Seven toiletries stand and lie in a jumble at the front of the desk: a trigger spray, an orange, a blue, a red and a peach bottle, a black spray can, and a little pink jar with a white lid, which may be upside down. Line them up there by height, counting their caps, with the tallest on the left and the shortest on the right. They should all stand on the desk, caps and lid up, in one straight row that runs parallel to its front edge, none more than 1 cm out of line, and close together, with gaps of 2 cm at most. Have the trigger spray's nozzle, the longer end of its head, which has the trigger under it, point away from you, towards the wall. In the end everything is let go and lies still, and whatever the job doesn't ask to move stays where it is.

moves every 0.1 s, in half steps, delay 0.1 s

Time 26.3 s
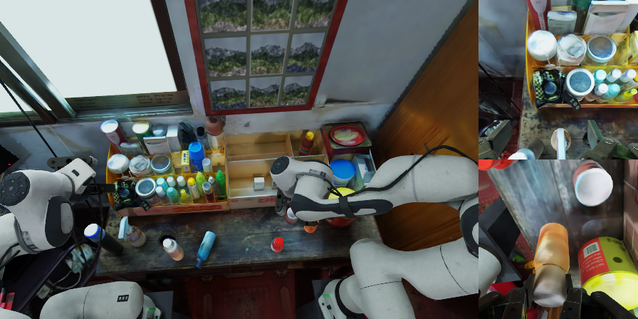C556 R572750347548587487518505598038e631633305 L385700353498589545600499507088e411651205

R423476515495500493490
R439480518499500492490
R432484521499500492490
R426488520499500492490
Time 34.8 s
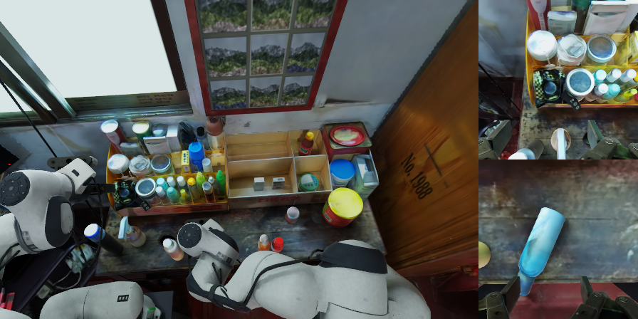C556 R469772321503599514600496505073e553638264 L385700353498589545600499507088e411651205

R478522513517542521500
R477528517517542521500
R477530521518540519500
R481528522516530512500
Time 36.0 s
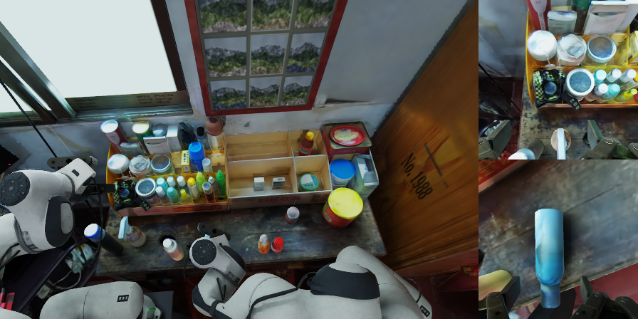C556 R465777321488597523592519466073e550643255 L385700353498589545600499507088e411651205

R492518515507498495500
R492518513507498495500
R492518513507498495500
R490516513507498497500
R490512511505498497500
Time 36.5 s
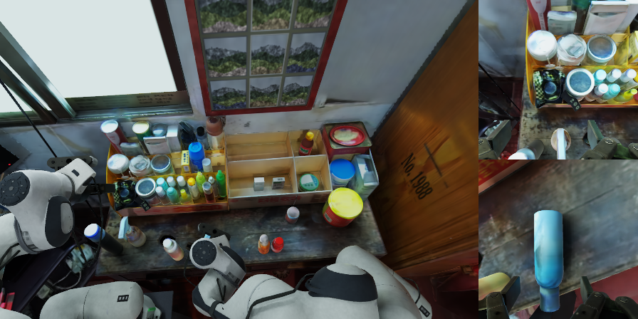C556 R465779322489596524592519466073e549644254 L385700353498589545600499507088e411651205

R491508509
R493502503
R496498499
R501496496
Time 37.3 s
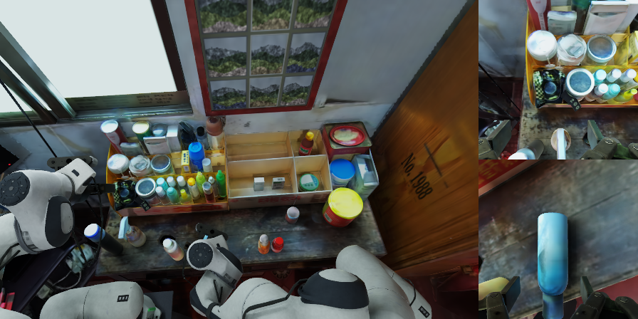C556 R463780323490596526593519467073e546647253 L385700353498589545600499507088e411651205

R503494496
R503494496
R503494496
R501494496
R501496494
R501496494
R503498496
hold
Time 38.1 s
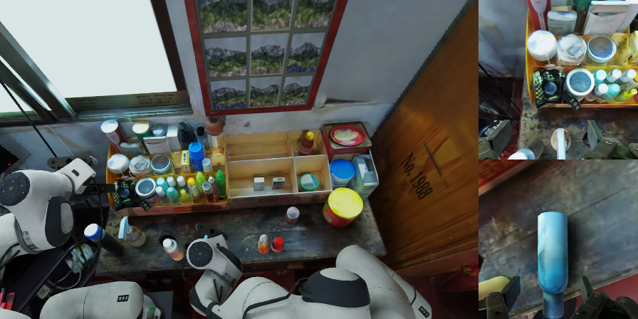C556 R463780323490596525593519467073e547646253 L385700353498589545600499507088e411651205

R504500501
R506502501
R506502501
R503518507
R500536512
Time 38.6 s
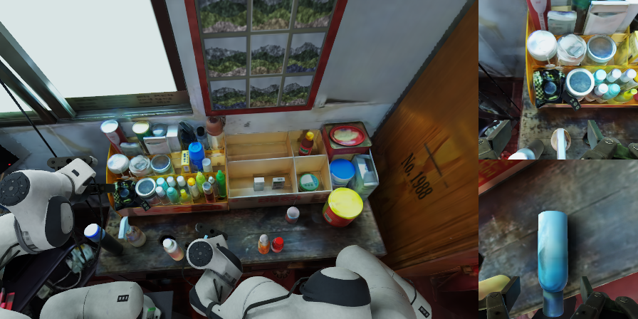C556 R463780323490596525593518467073e547646254 L385700353498589545600499507088e411651205

R496548516
R491556521
R486558524
R482558526506500503500
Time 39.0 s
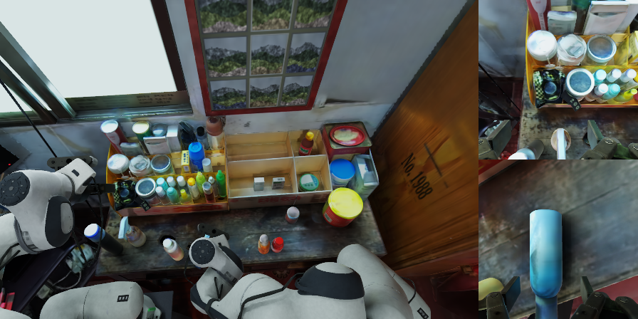C556 R465784323490597522593517467073e545647256 L385700353498589545600499507088e411651205

R479546523508500501500
R479536519508500501500
R478526515508502501500
R478520513508500501500
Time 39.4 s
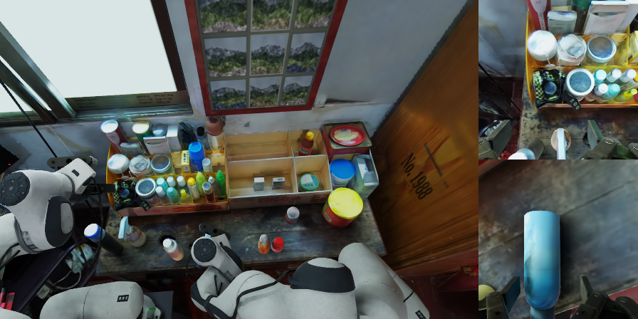C556 R465788324490597522593517467073e542649258 L385700353498589545600499507088e411651205

R480518513508500501500
R482518514508500501500
R486520514508502501460
R490518513506502499460
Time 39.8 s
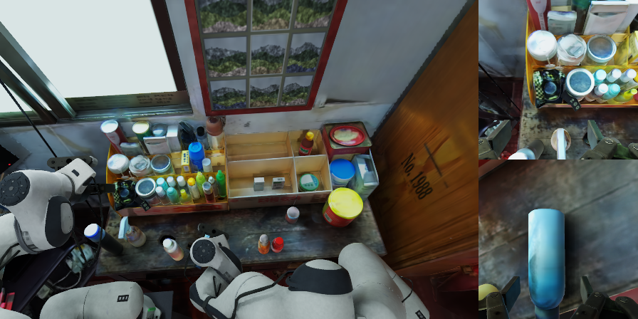C556 R463789325489597524593519467073e541650257 L385700353498589545600499507088e411651205

R497514510504502499460
R497506506502502500460
R502500500500502500460
R506500499498502500460
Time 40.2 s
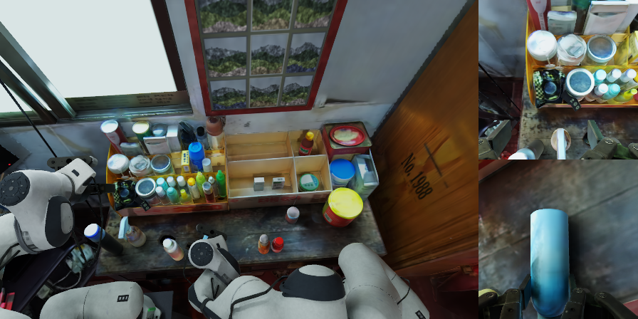C556 R462791326489596526593519468044e539653256 L385700353498589545600499507088e411651205

R506500499498502500460
R506500499
R507500497
R507500497
R505500497
R510486497501496494490
R514472498501490490490
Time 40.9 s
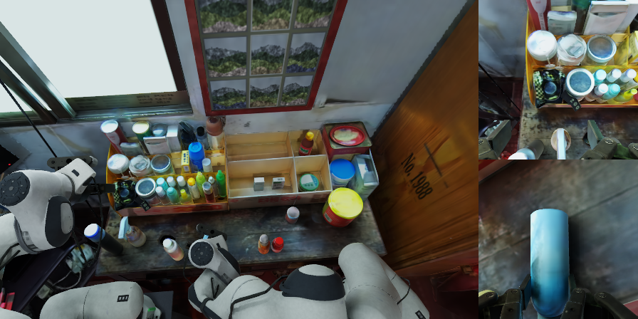C556 R462791326489596526593519468044e539653256 L385700353498589545600499507088e411651205

R525466497505478478490
R533458499510466471490
R535454497510460469490
R535454497511456467490
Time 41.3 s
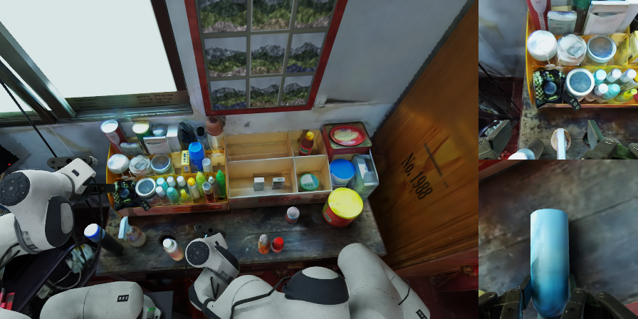C556 R465789327496596527596511476044e540652255 L385700353498589545600499507088e411651205

R537460497509454465490
R538462501509452463490
R538462503507452463490
R534462505505454462490
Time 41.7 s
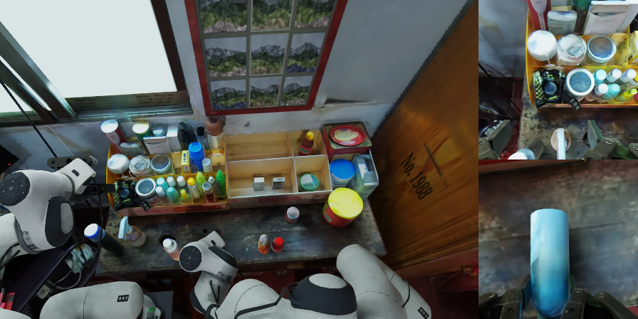C556 R470786326507595531600494495044e542651252 L385700353498589545600499507088e411651205

R530462504503454462490e515496480
R526462504504454460490e513498482
R523462505504454460490
R523462509504454460490
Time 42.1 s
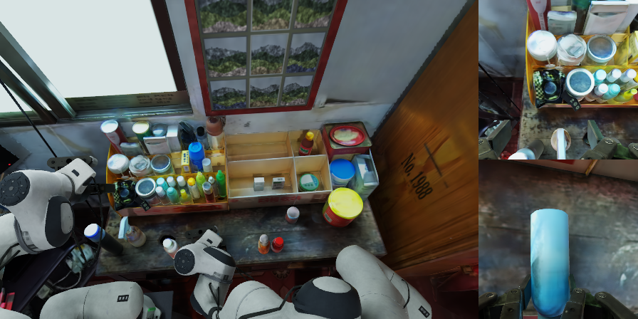C556 R476783326519592534595474517044e544651250 L385700353498589545600499507088e411651205

R523464511502454458490
R522464513502454458490
R522464515500456458490
R520466517500456458490
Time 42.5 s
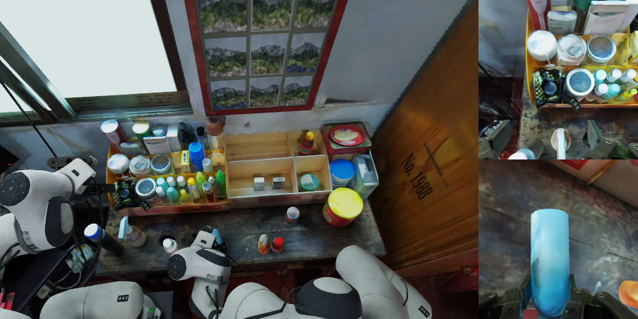C556 R480781326529588538583457535044e544651250 L385700353498589545600499507088e411651205

R520468517498458455490
R518470517498458455490
R518472519496458455490
R516472518494458455490
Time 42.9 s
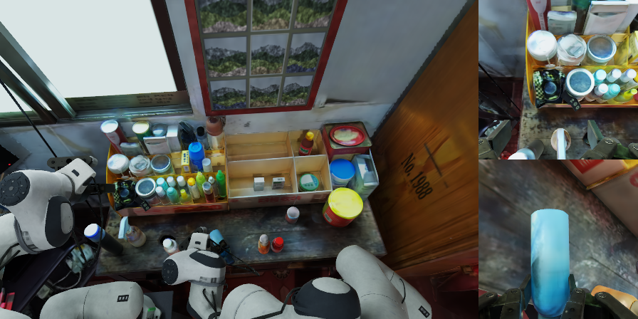C556 R484779326538583541567445549044e543652250 L385700353498589545600499507088e411651205

R517470521494460455490e485522490
R517470521493462452490e483524490
R515468520493462452490
R515468520493462452490
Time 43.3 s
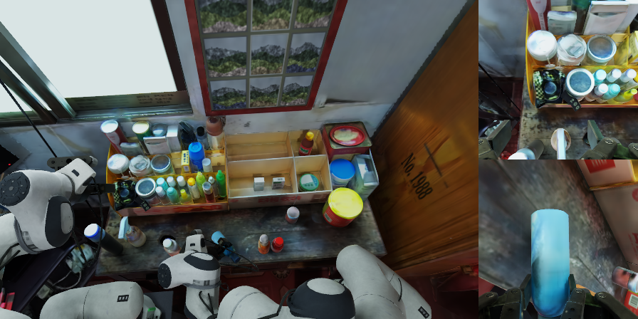C556 R489777326549575544542435564044e541654250 L385700353498589545600499507088e411651205

R515470520491462452490
R515468520489464452490
R515466520487466452490
R515464520487466452490
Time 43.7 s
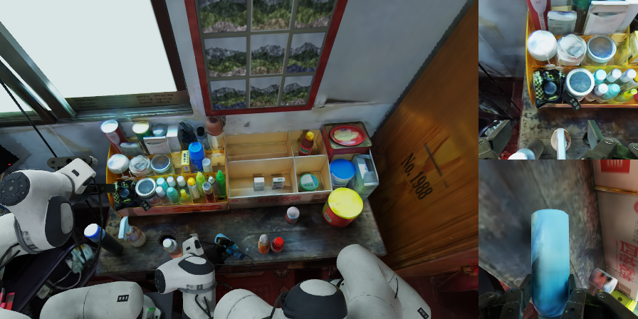C556 R492776326556568547520434572044e539656250 L385700353498589545600499507088e411651205

R515464520485468451490
R515464520485468451490
R518464519485470449490e482528495
R517464521483470449490e483530494
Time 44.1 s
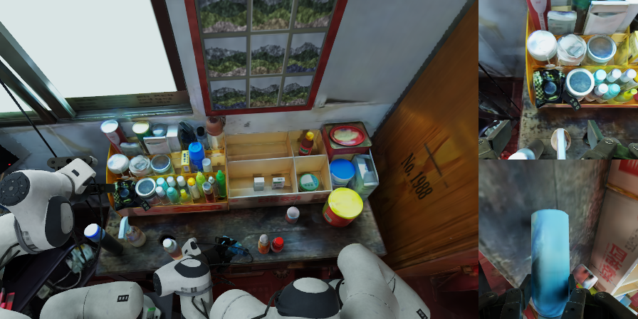C556 R497774327565558549493440580044e536659251 L385700353498589545600499507088e411651205

R517464521483472449490
R515464520483472449490
R517462521481474449490
R518462519481476449490
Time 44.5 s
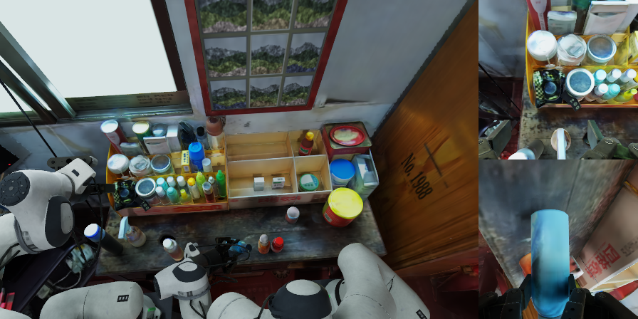C556 R501773327572548551471454584044e534663251 L385700353498589545600499507088e411651205

R520462519479478449490
R520462519479478449490
R522464519477480448490
R523464519477482448490
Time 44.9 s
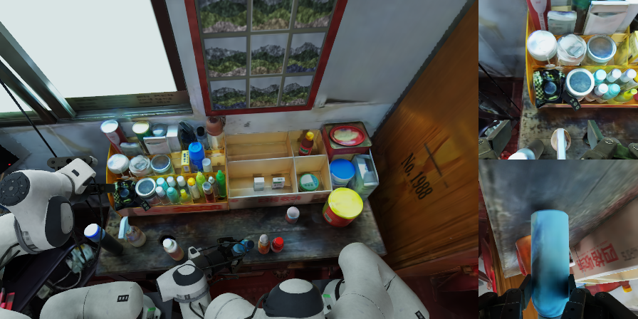C556 R506772328577538552457470585044e532666252 L385700353498589545600499507088e411651205

R523472519479484451490
R520478519480484455490e487532494
R511480520483486461490e489530490
R503480519490488472490
